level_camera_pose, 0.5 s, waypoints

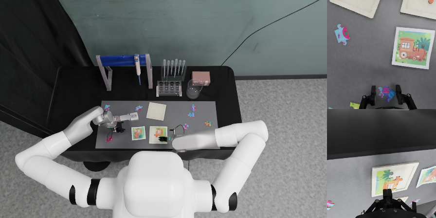R 14 1128 276, -28 91 30, -96 -26 -9, 0. L -242 1138 352, 20 96 18, 26 12 -96, 40. Camera 1186, 1 93 38, 100 -1 0
R504782319472591530404474491000 L439785338520596518526512404040

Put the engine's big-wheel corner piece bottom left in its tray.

R505783315456578544453438563000 L419787354500600500505500400040
